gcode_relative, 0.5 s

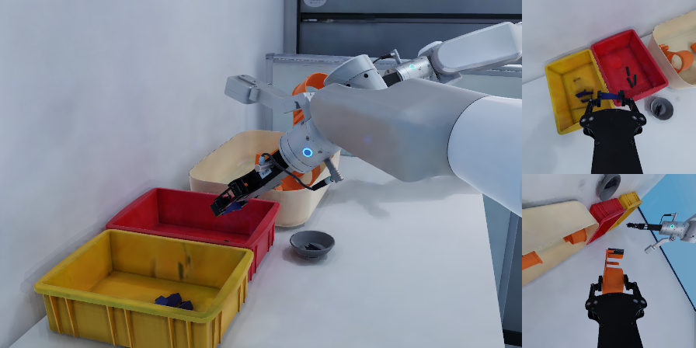R 532 -188 220, 65 74 -19, -55 62 56, 50. L 612 139 142, 72 -20 -67, -33 -94 -8, 40. Camera 339 814 453, 30 -89 -35, -95 -32 0

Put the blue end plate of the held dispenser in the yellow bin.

T1 G91 G1 X0.0 Y0.0 Z0.0 A0.0 B0.0 C0.0 S9.0
T2 G91 G1 X22.9 Y54.1 Z-40.6 A-2.1 B2.1 C10.4 S0.0
